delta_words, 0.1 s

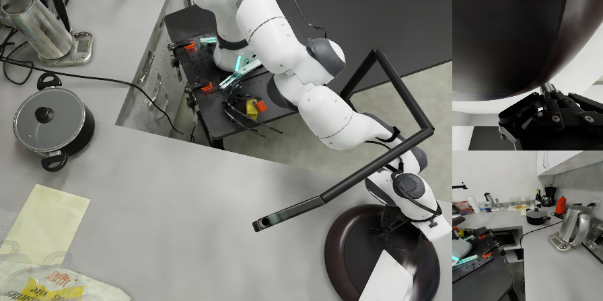R 668 971 63, 61 74 -28, 42 0 91, 0. Camera 1005, 0 95 33, 100 0 0

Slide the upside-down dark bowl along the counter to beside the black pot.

R right 4 down 1 tipright 1
